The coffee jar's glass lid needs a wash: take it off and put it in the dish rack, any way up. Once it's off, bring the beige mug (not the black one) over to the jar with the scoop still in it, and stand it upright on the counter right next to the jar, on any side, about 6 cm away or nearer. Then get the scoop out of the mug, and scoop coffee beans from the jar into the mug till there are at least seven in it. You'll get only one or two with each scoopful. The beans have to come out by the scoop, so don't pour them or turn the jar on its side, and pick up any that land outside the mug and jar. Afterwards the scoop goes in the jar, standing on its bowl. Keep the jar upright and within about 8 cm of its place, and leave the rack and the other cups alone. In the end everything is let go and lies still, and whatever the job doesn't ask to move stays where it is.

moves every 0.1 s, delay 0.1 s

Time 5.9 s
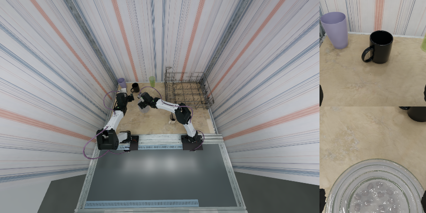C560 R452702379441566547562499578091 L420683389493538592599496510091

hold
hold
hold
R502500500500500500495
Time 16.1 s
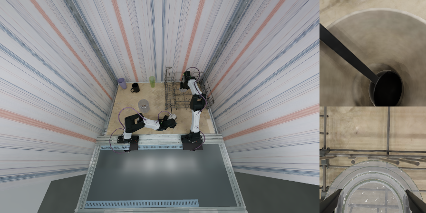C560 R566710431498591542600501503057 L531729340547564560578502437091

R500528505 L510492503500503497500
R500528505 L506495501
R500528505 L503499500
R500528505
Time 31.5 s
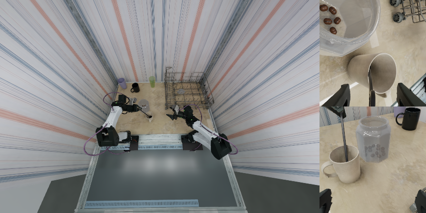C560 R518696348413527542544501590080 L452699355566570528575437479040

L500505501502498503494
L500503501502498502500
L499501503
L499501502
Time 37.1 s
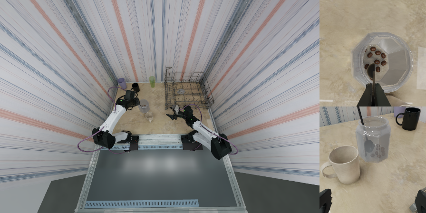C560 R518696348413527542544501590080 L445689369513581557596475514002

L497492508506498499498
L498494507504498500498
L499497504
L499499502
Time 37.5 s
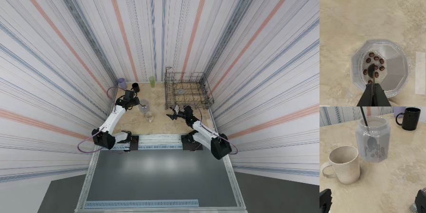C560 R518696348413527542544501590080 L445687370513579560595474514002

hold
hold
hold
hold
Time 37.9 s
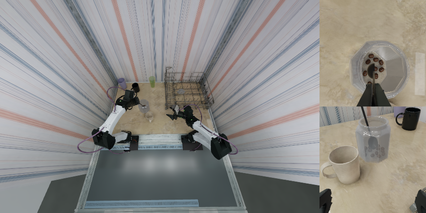C560 R518696348413527542544501590080 L445687371513578561595473514002

hold
hold
hold
hold
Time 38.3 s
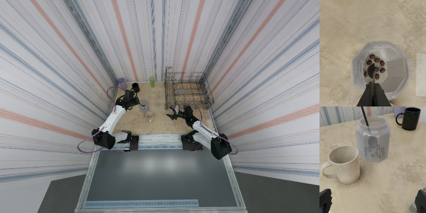C560 R518696348413527542544501590080 L444687371512578561596474514002

hold
L499500500500496500498
L496501499500492500498
L495500498501487501498
L496501496501483501498
L498501494501481501498
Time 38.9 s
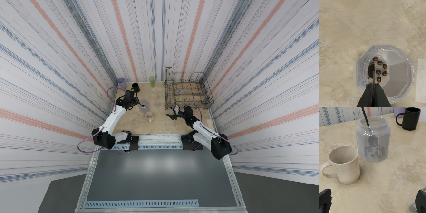C560 R518696348413527542544501590080 L443687371507578563594474522002

L496502492501479502498
L495502492500478502498
L495504491499478503498
L495504493498479503498
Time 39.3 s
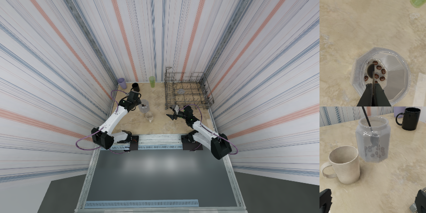C560 R518696348413527542544501590080 L445686370496576565589473537002

L497502495499480504498
L498500496499486503498
L499500496499491503498
L497501496498494503498
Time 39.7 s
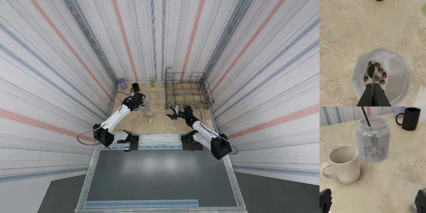C560 R518696348413527542544501590080 L446687369485575564583473550002

L497501497497496504498
L498501497497498504498
L498501496497499504498
L498501496497499503498
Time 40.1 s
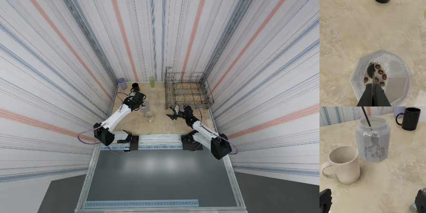C560 R518696348413527542544501590080 L446687369483575564581473553002

L498501496497500503498
L498501497498500503498
L498502497
L499501498
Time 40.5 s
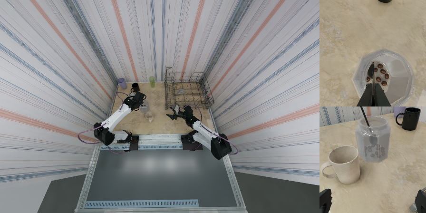C560 R518696348413527542544501590080 L446687369481576563581476554002

hold
hold
hold
hold
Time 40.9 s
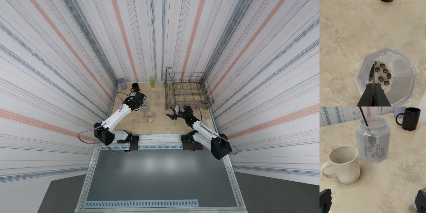C560 R518696348413527542544501590080 L445687368480576562581477554002

hold
L499500499500496499498
L498500498500493499498
L499501496500487498498
L499501494500483497498
L500501493500480497498
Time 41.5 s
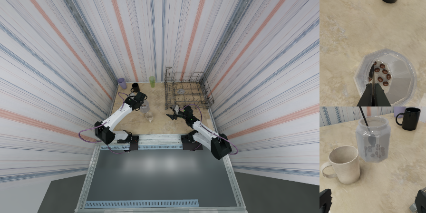C560 R518696348413527542544501590080 L446687368477576561577476559002

L499501493500478497498
L499502492500478497498
L498502492500478498498
L498502491499479498498
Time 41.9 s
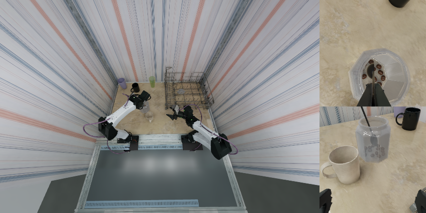C560 R518696348413527542544501590080 L449687368470577557564473571002

L498502492499480499498
L498502494499485500498
L497502495499490501498
L495502495499494501498
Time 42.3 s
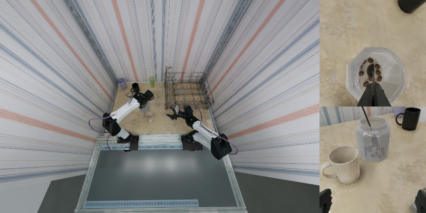C560 R518696348413527542544501590080 L451687368464578552551470580002

L494501495499496502498
L494501495498497502498
L495501495498498502498
L495502496498499502498
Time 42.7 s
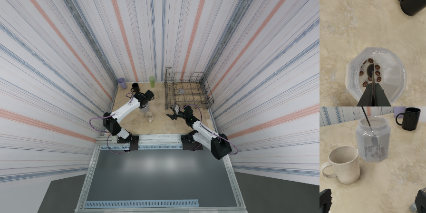C560 R518696348413527542544501590080 L451687367463577551548469582002

L495503496498499503498
L496503496498499503498
L497502497
L498502498
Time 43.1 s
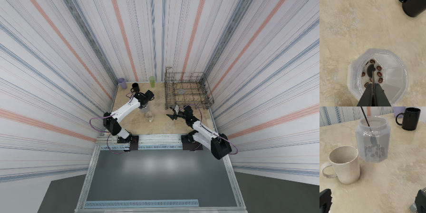C560 R518696348413527542544501590080 L450687367461577550548471583002

hold
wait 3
L501500501500504500498
L502500502499507500498
L501500503499513500498
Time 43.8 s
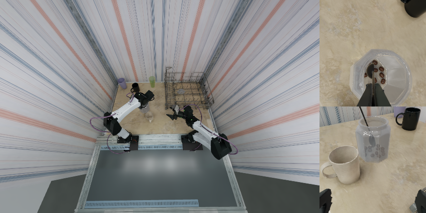C560 R518696348413527542544501590080 L450687366460577549548472583002

L501500503499518499498
L500498503499521498498
L500494504500522496498
L500494506500522496498
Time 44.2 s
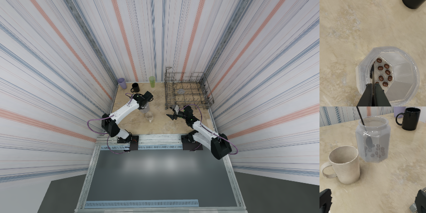C560 R518696348413527542544501590080 L448688365464578551561478576002

L502497506500523496498
L504497507500524496498
L504497506500525496498
L504497506500525496498
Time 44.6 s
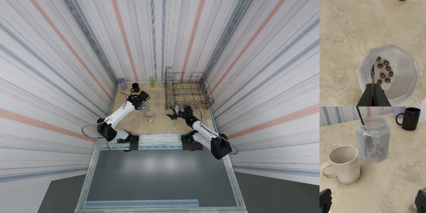C560 R518696348413527542544501590080 L446688366475579556575479563002

L504497505500525496498
L504497505499526497498
L505497505500526497498
L505497504500526497498
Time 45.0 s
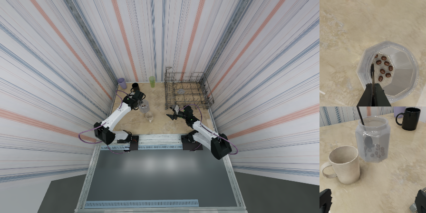C560 R518696348413527542544501590080 L445687367487581557585480549002

L506497504500526497498
L506497504501527497498
L507497504501527497498
L507496504502527497498
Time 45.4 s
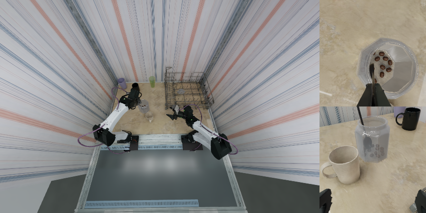C560 R518696348413527542544501590080 L444688368497583556592481534002

L508495504502527497498
L508495504502527497498
L509494505502527497498
L509493505503526496498
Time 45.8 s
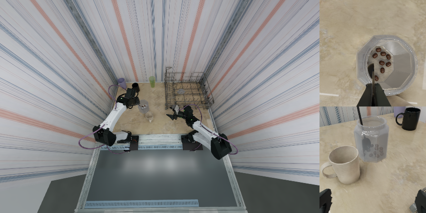C560 R518696348413527542544501590080 L444688369507584553597481517002

L510493507502526496498
L511492508502526496498
L511492509502526497498
L511490508503525496498
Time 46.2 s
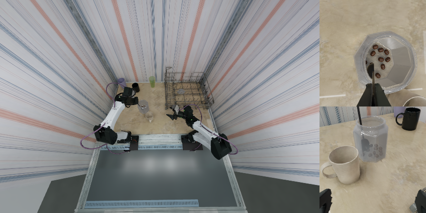C560 R518696348413527542544501590080 L443689370517586548598482499002

L511489509504524495498
L510489509504519495498
L509489509504514495498
L509489507505510495498
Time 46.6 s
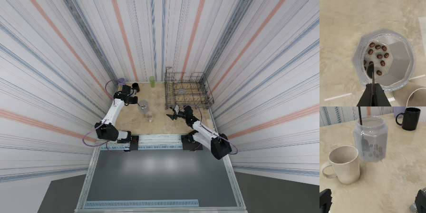C560 R518696348413527542544501590080 L443689372523587543597482484002

L509489506505508495498
L508489506505507494498
L508489506505506494498
L507489506505505494498
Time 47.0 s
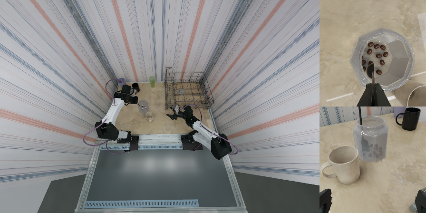C560 R518696348413527542544501590080 L444689372525587542596482481002

L507490506505504495498
L506491506504504496498
L505492506504502497498
L503494506504501498498
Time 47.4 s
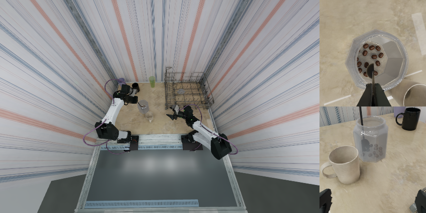C560 R518696348413527542544501590080 L445688372530586542595478477002

L501497504
L500499503
hold
hold
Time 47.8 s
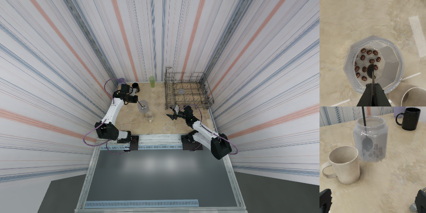C560 R518696348413527542544501590080 L446686373532584544594477475002

hold
L499502499
L499502498
L499502498
L499502498
L499502498
L499502498
L499502498
L499501499
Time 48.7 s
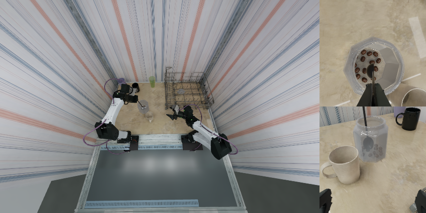C560 R518696348413527542544501590080 L446686374532584545594478475002

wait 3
L499502501499499501498
L498504503498499501498
L498506505497499501498
L498508506496499501498
L498510508495499501498
L499509507496499501498
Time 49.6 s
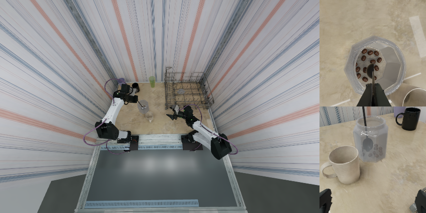C560 R518696348413527542544501590080 L445688374531585543594477476002

L499507508497499501498
L499505508497499501498
L500507509496499501498
L500508510496500501498
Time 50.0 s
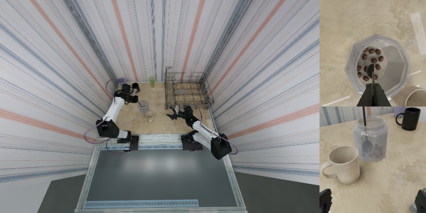C560 R518696348413527542544501590080 L445690375531586541595477477002

L500507510497500500498
L500505510497500500498
L501506510497500500498
L501509511496500501498
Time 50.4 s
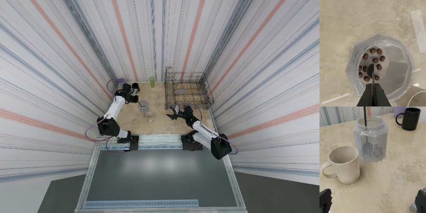C560 R518696348413527542544501590080 L445692376530587539595477478002

L501511510495500501498
L501514509495500501498
L500500500500500500498
L500500500
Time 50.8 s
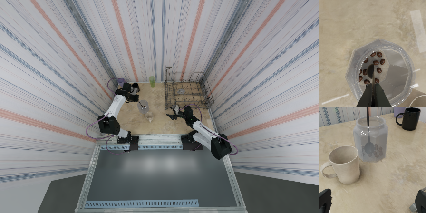C560 R518696348413527542544501590080 L445692378531587539595477478002

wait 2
L499501499
L498502499
L499502497
L499503496
L502503496
L505503496499502500498
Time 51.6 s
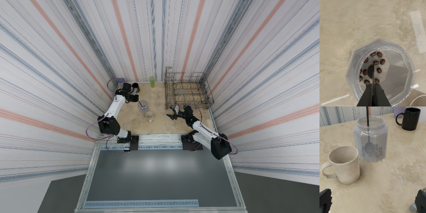C560 R518696348413527542544501590080 L445692378531587539595477478002

L508503496498503500498
L512503495498504500498
L514503495498505500498
L518502494498506500498
L520503494498507500498
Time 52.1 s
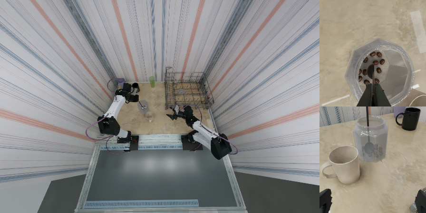C560 R518696348413527542544501590080 L446692377531587539594477477002

L519503494498506500498
L517503495498506500498
L517503495498506500498
L514503496498505500498
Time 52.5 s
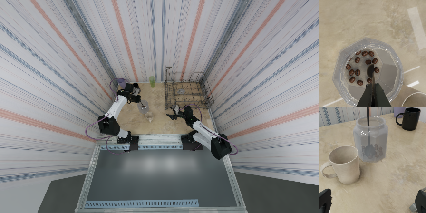C560 R518696348413527542544501590080 L451692376533587538593477472002

L511503497498504500498
L509503498498503500498
L508503498498503500498
L507503498498502500498
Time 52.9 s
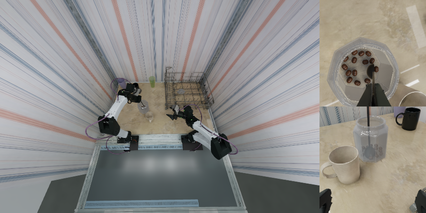C560 R518696348413527542544501590080 L452692376534587537593477470002

L507503498498502500498
L507503498498502500498
L506503498
L503503499
L501502500
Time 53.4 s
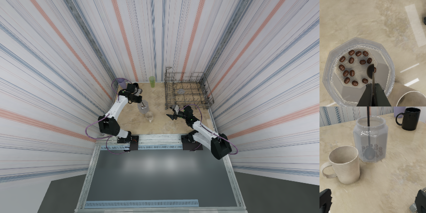C560 R518696348413527542544501590080 L454692375534587537592477468002

L501502500
L500502500
L500502499
L500502498
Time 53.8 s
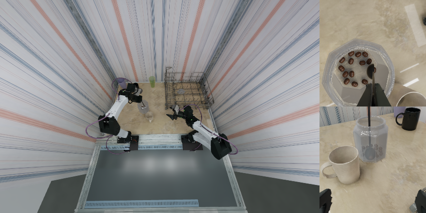C560 R518696348413527542544501590080 L454692376534587536592477468002

L500502498
L501502498
L501502498
L502500497499501500498
L502498497
L502495497501501500498
L502492496502501500498
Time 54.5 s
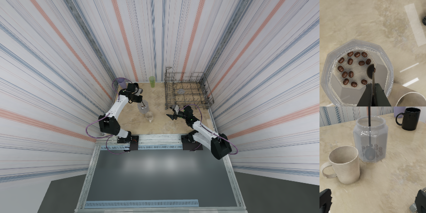C560 R518696348413527542544501590080 L455692376535587536592477468002

L501489495503501499498
L500486494504501499498
L496484495505499499498
L492482496506498499498
L489480497506497498498
L487480497507496498498
L489480498507497498498
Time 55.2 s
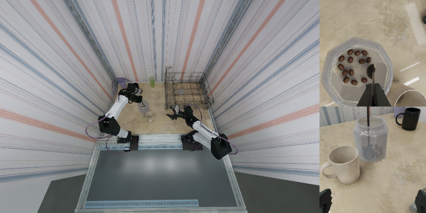C560 R518696348413527542544501590080 L454692375534587536592477468002

L491481498507498497498
L488482499506500495498
L485483500505502492498
L475482503504503489498
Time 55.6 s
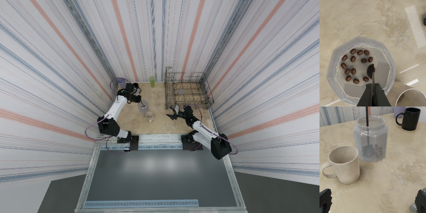C560 R518696348413527542544501590080 L452690375535586537592476470002

L471481505505504487498
L471482507505503489498
L476484510505502492498
L489487507505503494498
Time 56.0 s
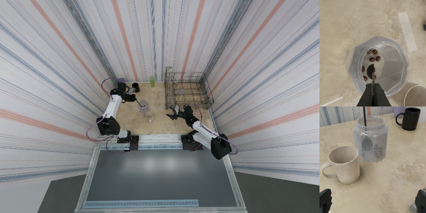C560 R518696348413527542544501590080 L441689377541583538591467474002

L496487504505504496498
L500487502506504497498
L500487502506503498498
L499488503506502498498
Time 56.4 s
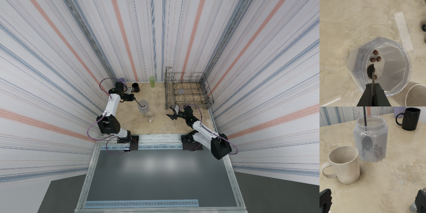C560 R518696348413527542544501590080 L439688377544582537589464473002

L498488503506502498498
L498489503505501499498
L499490502505501500498
L501491502504501500498
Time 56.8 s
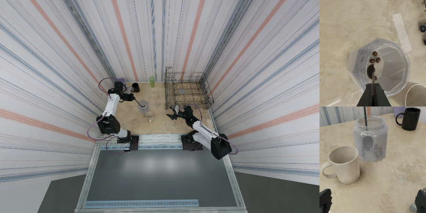C560 R518696348413527542544501590080 L439687378546581538588464471002

L500494501503500500498
L500494501
L500495501
L500495501
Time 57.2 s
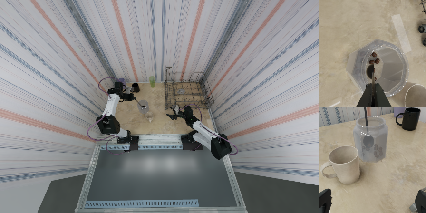C560 R518696348413527542544501590080 L439686378546580538588464470002

L499497501
L499499502
hold
hold
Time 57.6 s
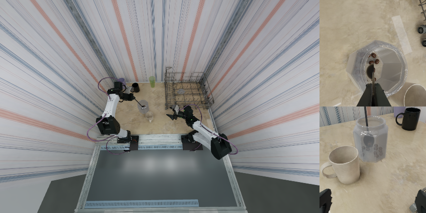C560 R518696348413527542544501590080 L439685378546580539588464469002

hold
hold
hold
hold
